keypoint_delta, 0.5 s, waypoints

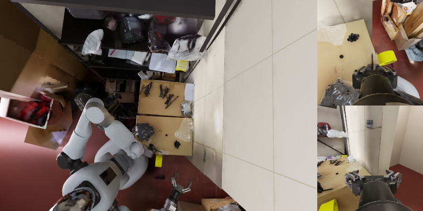R 184 1236 -327, 52 29 81, 84 0 -54, 102. L -17 1353 -187, 44 89 -15, -32 0 -95, 13. Camera 1415, 0 99 12, 100 0 0

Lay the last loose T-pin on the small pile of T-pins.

L500500499502502515493502490
